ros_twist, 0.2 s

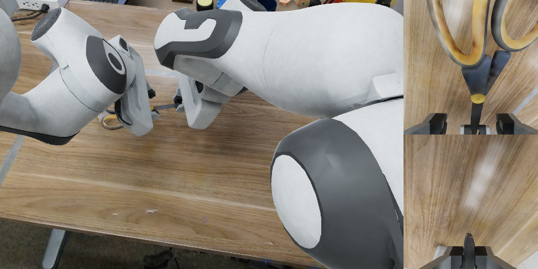R 579 105 127, -17 47 -87, -94 -34 0, 11. L 553 160 148, 16 -47 -87, 94 34 -1, 46. Camera 93 -15 794, 52 7 -85, 14 -99 0

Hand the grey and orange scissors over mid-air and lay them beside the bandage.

right_twist: {linear: {x: 0.001, y: -0.006, z: -0.001}, angular: {x: -0.02, y: 0.00, z: 0.01}}
right_gripper: {position: 0.000}
left_twist: {linear: {x: 0.006, y: -0.017, z: -0.032}, angular: {x: 0.00, y: 0.00, z: 0.00}}
left_gripper: {position: 0.049}
